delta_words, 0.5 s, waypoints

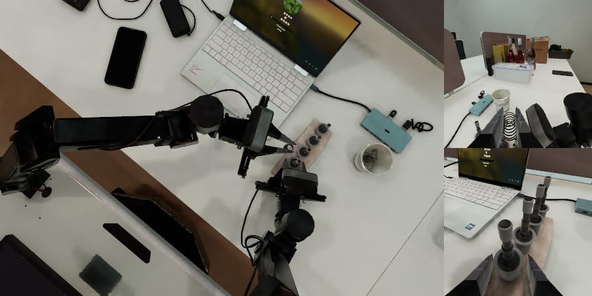R 183 858 64, 21 32 92, 98 0 -22, 41. L 136 678 86, 95 -1 -30, -30 1 -95, 14. Camera 889, 0 99 12, 100 0 0

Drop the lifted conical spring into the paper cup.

R right 5 up 55 near 26 tipaway 4 ccw 8 tipleft 1 open 1 L right 35 down 13 near 11 tipleft 1 close 7
